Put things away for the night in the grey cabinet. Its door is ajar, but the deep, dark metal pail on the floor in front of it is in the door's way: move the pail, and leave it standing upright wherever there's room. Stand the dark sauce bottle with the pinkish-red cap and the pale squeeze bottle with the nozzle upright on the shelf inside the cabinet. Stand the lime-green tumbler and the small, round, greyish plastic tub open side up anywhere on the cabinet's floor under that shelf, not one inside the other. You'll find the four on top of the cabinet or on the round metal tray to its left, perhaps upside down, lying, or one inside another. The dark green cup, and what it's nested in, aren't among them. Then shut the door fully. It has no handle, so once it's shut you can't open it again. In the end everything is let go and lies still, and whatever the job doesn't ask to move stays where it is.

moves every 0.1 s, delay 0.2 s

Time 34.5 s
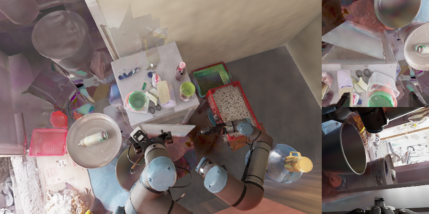C574 R563815296404526486472405515000 L492701279486588545404500471088

R497482516504502503500
R495483516504502503500
R493483516504502503500
R491483516504502503500
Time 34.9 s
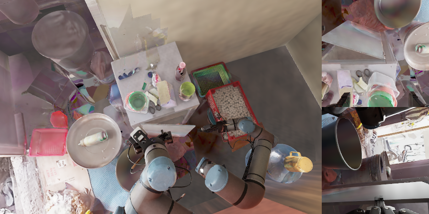C574 R563811300404524489475404512000 L492701279486588545404500471088

R490483516504502503500
R492486512503502502500
R495490508502501502500
R497494504
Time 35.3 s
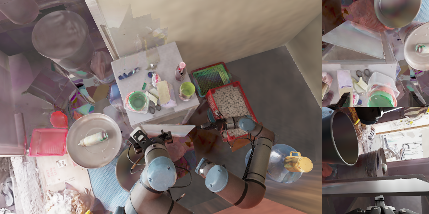C574 R561807304403522492477403508000 L492701279486588545404500471088

R498497502
R499498501
hold
hold
